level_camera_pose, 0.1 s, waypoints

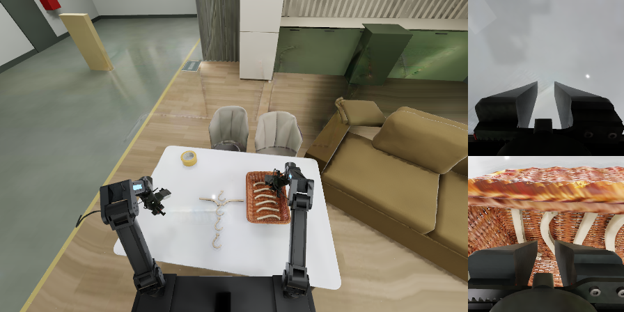R 213 1002 620, -48 85 21, -15 16 -98, 20. L -421 933 431, 0 100 -2, -78 1 63, 21. Camera 1052, -1 75 66, 100 1 0
R553750405452585521485516402020 L395733358500600498422501563021

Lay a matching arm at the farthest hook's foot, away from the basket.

R553751405451585521486516402026 L395733358499600498422500563022
